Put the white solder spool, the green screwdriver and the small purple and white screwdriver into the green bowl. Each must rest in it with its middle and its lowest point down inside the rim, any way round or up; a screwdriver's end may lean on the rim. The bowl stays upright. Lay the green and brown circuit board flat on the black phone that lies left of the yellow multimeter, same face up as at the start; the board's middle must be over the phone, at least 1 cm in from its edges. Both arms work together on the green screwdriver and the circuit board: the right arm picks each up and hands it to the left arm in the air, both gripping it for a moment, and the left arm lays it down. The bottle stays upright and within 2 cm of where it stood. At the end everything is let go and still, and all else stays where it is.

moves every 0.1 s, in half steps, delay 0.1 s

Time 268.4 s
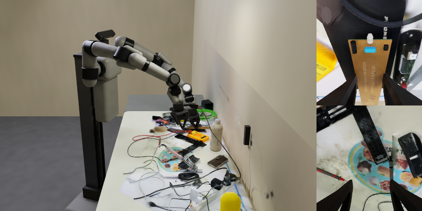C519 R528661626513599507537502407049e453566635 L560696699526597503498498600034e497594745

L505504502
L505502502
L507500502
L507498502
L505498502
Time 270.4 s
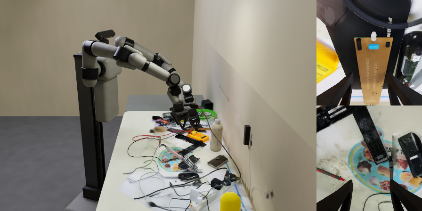C519 R528661626513599507537502407049e453566635 L559694698526597502498499600046e497592747

L489432506
L489428506
L490432508
L493452509
L494466507
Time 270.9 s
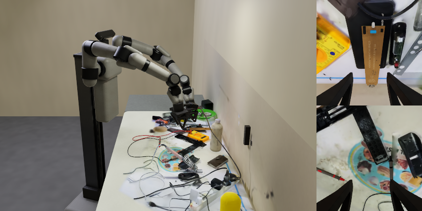C519 R528661626513599507537502407049e453566635 L556679697527596501498499600046e495583752

L498484507
L498496505
L500500504
L500502504
L500502504
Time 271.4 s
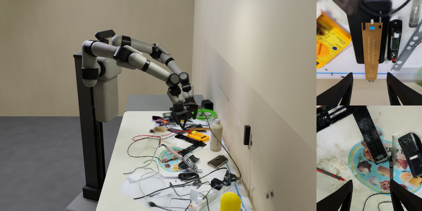C519 R528661626513599507537502407049e453566635 L556677698527596502498499600046e495580754

L500502504
hold
hold
hold
hold
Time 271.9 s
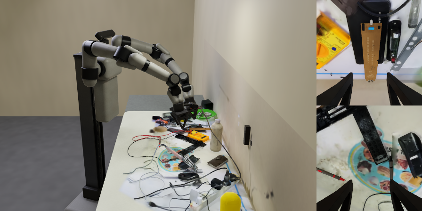C519 R528661626513599507537502407049e453566635 L556677698527596502498498600046e495580754

hold
hold
hold
hold
hold
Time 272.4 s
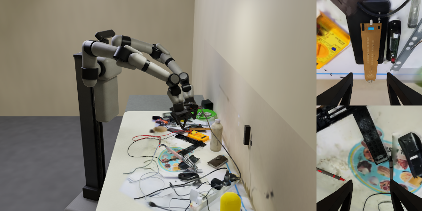C519 R528661626513599507537502407049e453566635 L556677698527596502498498600046e495580754

done
